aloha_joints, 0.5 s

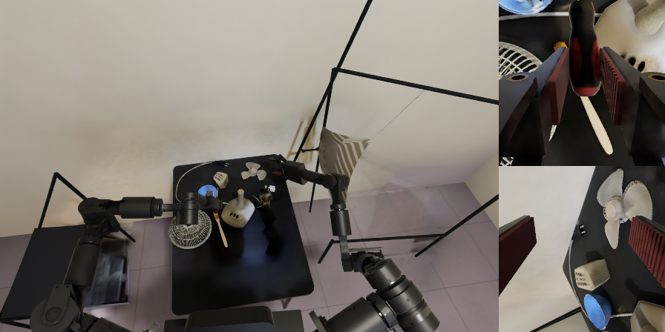R joints -70 81 119 -96 48 69 59, 726 -201 180, 68 51 -53, -44 -29 -85, 73. L joints 5 65 -15 -95 -62 79 -87, 529 86 145, 39 -14 -91, -15 -98 9, 24. Camera -98 -31 1234, 62 -4 -79, -7 -100 0
[0.092, 1.126, -0.260, -1.651, -1.083, 1.379, -1.520, 0.28, -1.230, 1.419, 2.069, -1.682, 0.845, 1.204, 1.023, 0.86]

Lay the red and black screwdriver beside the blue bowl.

[0.192, 1.024, -0.299, -1.354, -1.131, 1.138, -0.963, 0.22, -1.230, 1.419, 2.069, -1.682, 0.845, 1.204, 1.023, 0.86]
